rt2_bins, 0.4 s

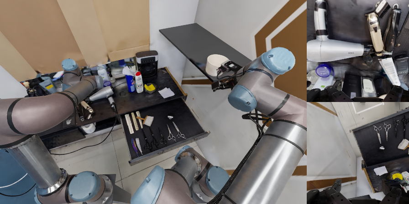R 370 -369 438, 49 -2 -87, 3 100 -1, 88. L 683 522 187, 38 20 -90, -49 87 -1, 88. Camera -88 -5 921, 62 -2 -78, -3 -100 0

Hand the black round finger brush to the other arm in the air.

0 128 128 128 128 128 128 0 134 147 95 128 128 137 0
